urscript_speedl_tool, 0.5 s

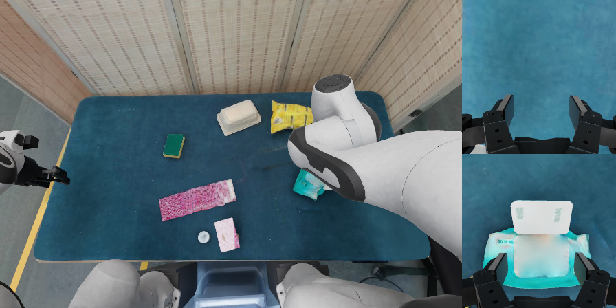R 297 692 252, 30 93 -19, -54 0 -84, 65. L -567 656 179, 0 100 -1, 99 0 15, 54. Camera 864, -3 93 38, 100 3 0

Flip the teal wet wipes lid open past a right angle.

speedl(in_tool([-0.003, 0.000, -0.003, 0.00, 0.00, 0.00]), a=5) # right
rq_move(0) # right
speedl(in_tool([0.000, 0.000, 0.000, 0.00, 0.00, 0.00]), a=5) # left
rq_move(93) # left
